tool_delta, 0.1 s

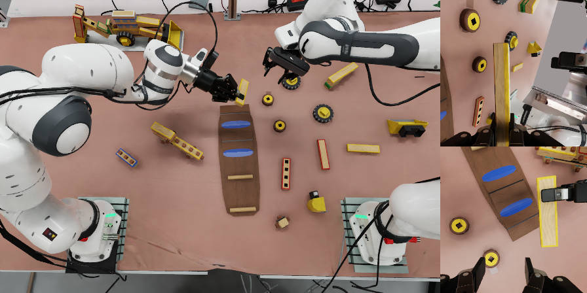R 169 823 533, -32 94 -12, -87 -24 42, 54. L 49 855 466, 87 39 -32, 46 -87 18, 17. Camera 1057, -2 95 31, 100 3 0

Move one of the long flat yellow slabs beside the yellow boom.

R520530495494510494499 L507498515497497500483
